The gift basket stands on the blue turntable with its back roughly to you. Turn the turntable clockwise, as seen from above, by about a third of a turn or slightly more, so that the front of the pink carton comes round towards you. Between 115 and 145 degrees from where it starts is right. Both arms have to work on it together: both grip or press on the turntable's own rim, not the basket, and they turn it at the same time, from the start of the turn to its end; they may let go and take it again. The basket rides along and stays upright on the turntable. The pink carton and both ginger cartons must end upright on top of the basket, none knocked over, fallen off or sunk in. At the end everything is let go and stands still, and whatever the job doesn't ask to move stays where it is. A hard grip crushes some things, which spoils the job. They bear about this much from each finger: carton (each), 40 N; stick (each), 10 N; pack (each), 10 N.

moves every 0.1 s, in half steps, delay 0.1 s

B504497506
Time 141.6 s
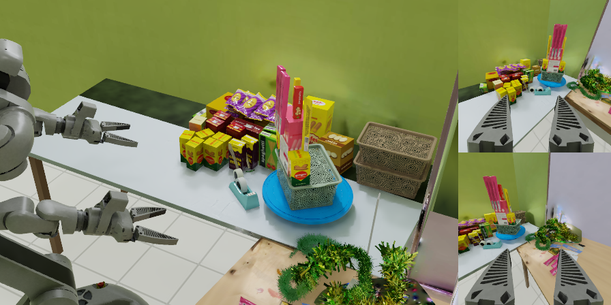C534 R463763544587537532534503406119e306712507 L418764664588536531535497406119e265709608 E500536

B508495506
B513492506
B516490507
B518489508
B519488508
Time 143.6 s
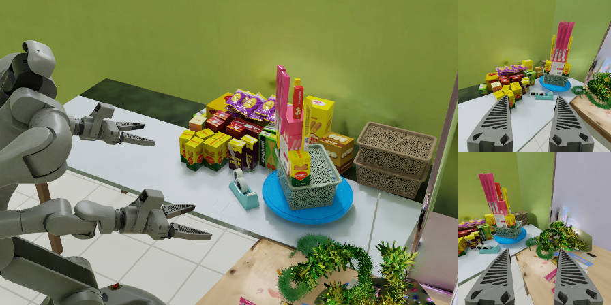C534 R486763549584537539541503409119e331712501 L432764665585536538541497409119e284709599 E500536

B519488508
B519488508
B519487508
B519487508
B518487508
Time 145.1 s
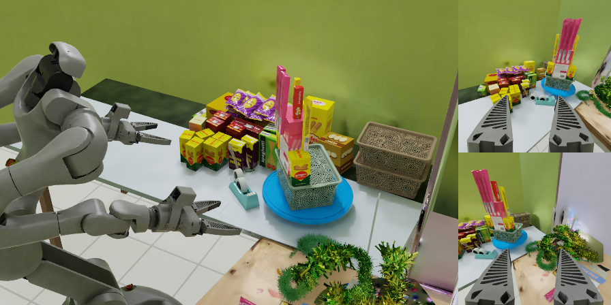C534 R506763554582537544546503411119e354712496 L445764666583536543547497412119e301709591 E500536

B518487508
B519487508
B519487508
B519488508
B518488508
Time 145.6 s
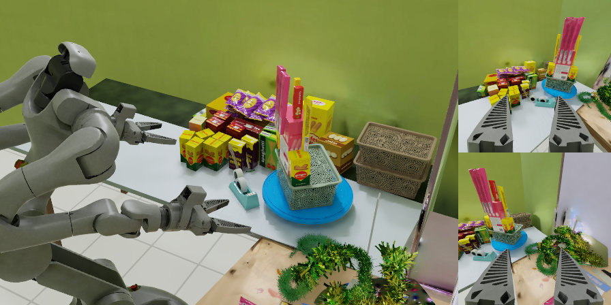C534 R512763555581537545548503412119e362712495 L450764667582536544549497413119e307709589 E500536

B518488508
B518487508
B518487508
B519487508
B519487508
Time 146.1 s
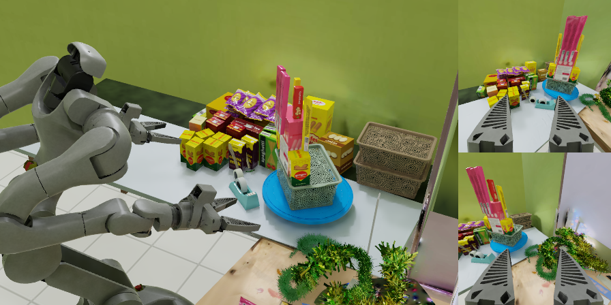C534 R519763558580537547550503413119e370712494 L454764668581536546550497414119e313709587 E500536

B519487508
B518487508
B518487508
B518487509
B518487509
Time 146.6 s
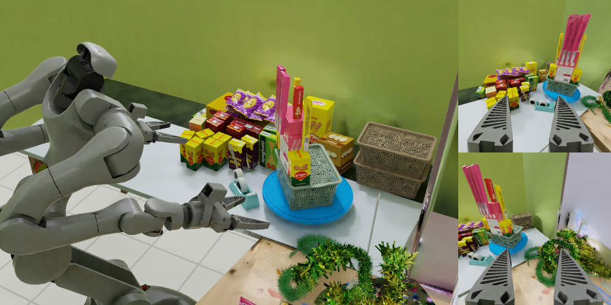C534 R525763560579537548551503414119e378712493 L458764669580536548552497415119e319709585 E500536

B518487508
B518487508
B518488508
B518488508
B518488508
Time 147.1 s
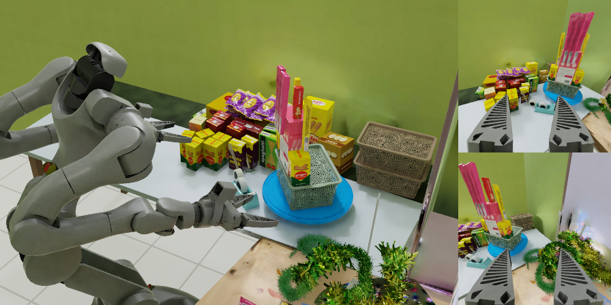C534 R532763562578537550553503415119e385712493 L462764670579536549554497416119e325709583 E500536

B518487508
B519487508
B519487508
B519487508
B518487508
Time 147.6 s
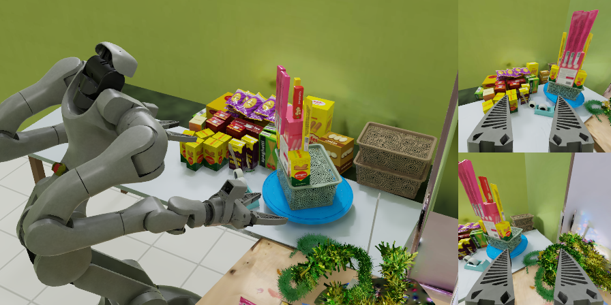C534 R538763565577537552555503416119e393712492 L466764671578536551555497417119e330709581 E500536

B518487508
B518487508
B514490506
B510492503
B506495502
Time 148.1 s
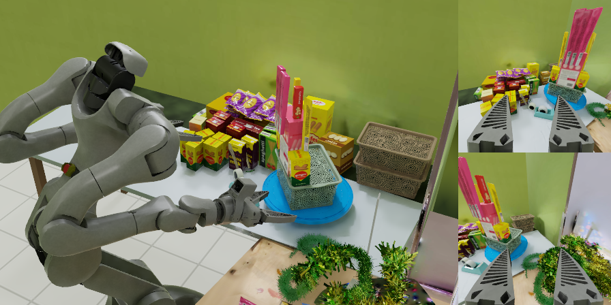C534 R544763567576537553556503417119e400712492 L471764672577536552557497418119e336709580 E500536

hold
hold
hold
hold
R504504505498498499460 L507506493502502501460
R510506510498496496460 L516510484503502502460
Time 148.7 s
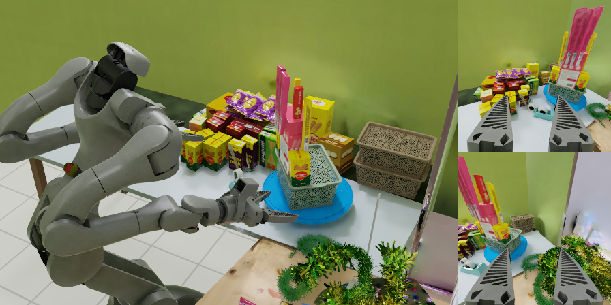C534 R545764567576537553557503418108e402713492 L472764672577536552557497418108e337710580 E500536

R519514518494490491460 L531520470508504506460
R527518528489486488476 L544526462514506508475
R523510526492488490486 L535518471511506505486
R523512523494488488500 L536518469511506505500
R526518526490486486500 L544526462514506508500
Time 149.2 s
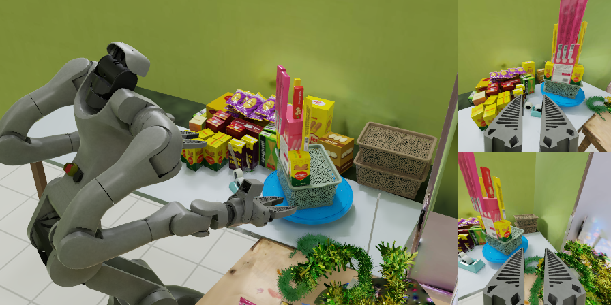C534 R550767572574535557563494423050e409722489 L480769664577536552554506416049e339716584 E500536

R530518533490482486500 L549530458513508509500
R523510526492488490500 L535522471508506506500
R523510523494488488500 L536522474510506507500
R525520527492484487500 L544530465513506509500
R530520531489482485500 L549534461516506509500
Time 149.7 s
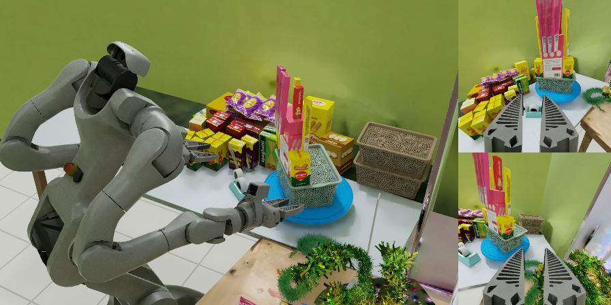C534 R556772579570532564571481432050e419732487 L490776654578536551548518414049e344725587 E500536

R521510522492488490500 L530520477511504505500
R521510522494488488500 L530520477510506507500
R525518527490484486500 L543528467513508509500
R528520529489482485500 L548532463515508510500
R530518531488482482500 L548532466516508509500
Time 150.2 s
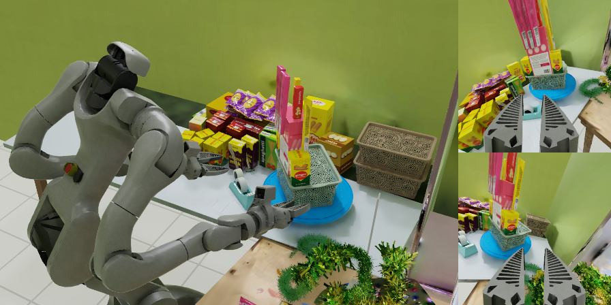C534 R561777585565531570576468443050e431740484 L500783645578536551541531414049e351735590 E500536

R530520531488482482500 L550532467518508510500
R525520530489482485500 L546530469515506510500
R524522532489480485500 L547530472515506510500
R525524534488480482500 L551532469518508510500
R521520529489482485500 L543526477514506508500
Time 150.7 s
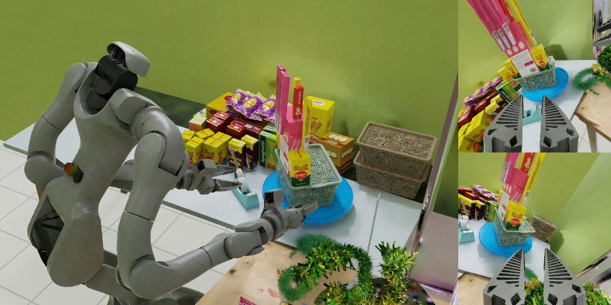C534 R568784592558530576578452460050e446745483 L513792636578537550531546417049e363744591 E500536

R522520528489482485500 L543526477515506510500
R524526532488478482500 L549530471518508513500
R519520525490482486500 L539524479514508508500
R520520524489482485500 L541524480516508509500
R521528529487478481500 L550530474519510511500
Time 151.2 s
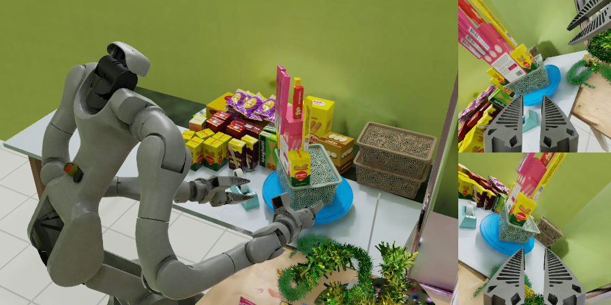C534 R574790598549530582576438478050e461749483 L523799629579537549521559422049e375751593 E500536

R518518523490484486500 L539520483513506509500
R518518523489482485500 L539518486516506509500
R519532528485476480500 L549530476521510512500
R527532528483474476500 L555534477521510515500
R529528528483474476500 L554532482521510515500
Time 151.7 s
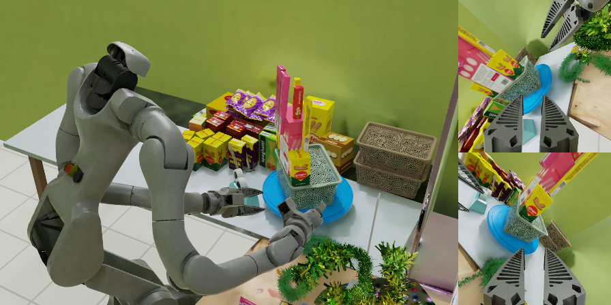C534 R578798604538534586567426499050e476750486 L534807623579538549508572431049e388756595 E500536

R529528528484474477500 L553530483522512513500
R529526525484474477500 L552530485522512513500
R527526524484474477500 L550528488522512513500
R526524523484476477500 L548526490522512513500e576504531
R527524521486476475500 L546526493524510514500e578502532
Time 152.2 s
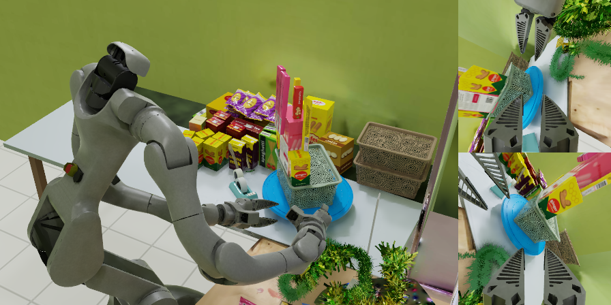C534 R582809610525542587548416526050e494749494 L546816618579538548491584447049e405758599 E500536

R522524520486474475500 L543526505524510514500
R521522519486476478500 L543522505521510515500
R520518517488478482500 L537518506521510512500
R514512512492484487500 L527510504514508508500
R512506511494488488500 L520508502511506508500
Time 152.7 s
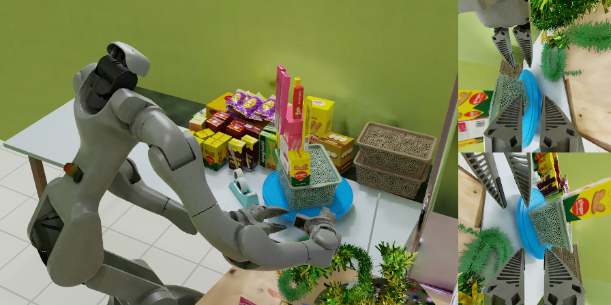C534 R586817614515549586525414545050e508746504 L555823618578539548476590465049e421757605 E500536

R505512511492488490500 L519508504510506507500e539492517
R504510508494488491500 L517506504511504505500e535492520
R504508508496490492500 L512508514509502504500
R503506507497492493500 L511506505507504505500
R500504507498496496500 L507504500
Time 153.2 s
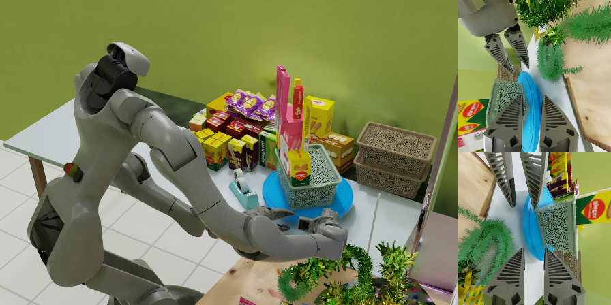C534 R587821615512553584513416552050e514744509 L559825618578540548470592473049e429755607 E500536

R498506506498496496500 L505504503505502503500
R497510505496494495500 L507504505508502503500
R499508504496492495500 L510502502508504503500
R498506503497494498500 L509500501e518494513
R499500504 L504500501e512496511
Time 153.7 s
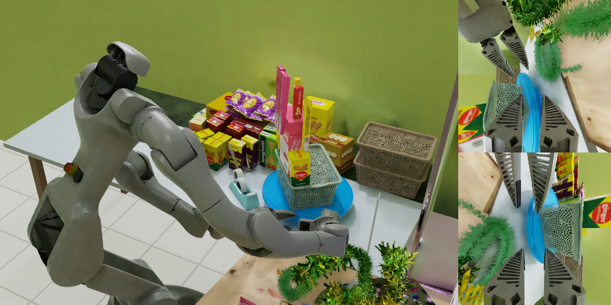C534 R588822616510555583507417555050e515744511 L561826618578540548467592478049e432754608 E500536

R496502502 L500498510
R496504499 L498502503
R494504498
R493504500
R496504499
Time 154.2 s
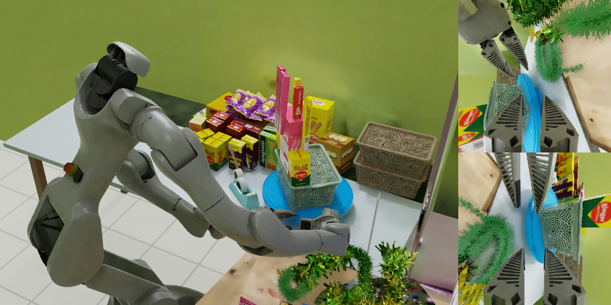C534 R588822616510555583507417555050e516743511 L561826619579539548467592479049e433754609 E500536

R496502499
hold
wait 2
R501518516 L514506512
R504534532 L527514524
R511526544 L537512524
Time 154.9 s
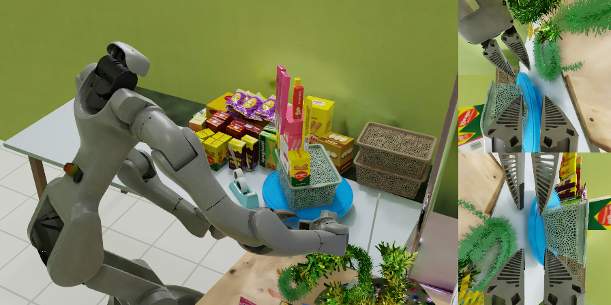C534 R586826618509557582507418556050e516743514 L562828621578540548466592479049e435753610 E500536

R516516543 L539510517
R514512536502500497494 L534506511498500499494
R514506529502500497494 L529502508498500499494
R512498518501502498488 L518498503498502499488
R510494510501502498488 L509496497500502500488
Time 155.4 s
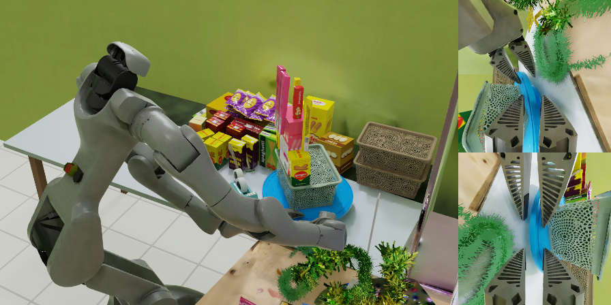C534 R587832625509556582506417556041e519743526 L569831626578540548467592478041e443749610 E500536

R507494505501502498488 L505498496500500500488e509494504
R504498501500500500488 L505498496500500500488
R503500500500500500488 L503496502500500500488
R503498500500500500494 L500498503500500500488
R501500498500500500494 L500498503501500498494
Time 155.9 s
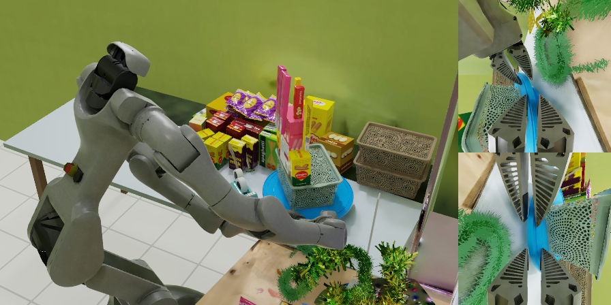C534 R588831626509556583506417555031e519743526 L569830625578540548466592478026e444748611 E500536

R501500498500500500494 L502500501501500498494
R498500499500502500504 L497500500500502500494
R495500497500506500500 L494500501499504502504
R486502495500510500500 L487500505500508500500
R482504495502510501500 L481502506501512498500
